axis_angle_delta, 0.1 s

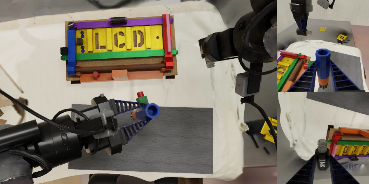R 456 -181 182, 4 15 -99, -20 97 14, 32. L 310 -28 201, 29 -90 -31, -95 -31 -1, 32. Camera 304 1 749, 10 -3 -100, 0 -100 3

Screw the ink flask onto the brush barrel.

right position: -1.2 1.0 5.4; rotation: 0.80 -0.34 0.50 9.0; gripper: 0.0
left position: 0.0 0.0 0.0; gripper: 0.0
